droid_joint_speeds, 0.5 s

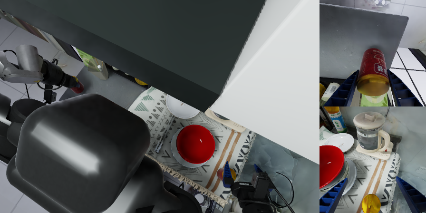R joints 47 -38 -47 -125 74 -59 34, 240 -405 202, 73 34 -60, 41 -91 -1, 102. L joints -39 121 -80 -133 -115 -28 38, 210 428 107, 20 3 -98, -16 99 -1, 58. Camera 89 -132 963, 26 15 -96, 50 -87 0

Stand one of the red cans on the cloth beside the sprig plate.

[0.00, 0.00, 0.00, 0.00, 0.00, 0.00, 0.00, 0.00, -0.01, 0.13, 0.09, -0.05, 0.26, -0.02, 0.20, 0.53]
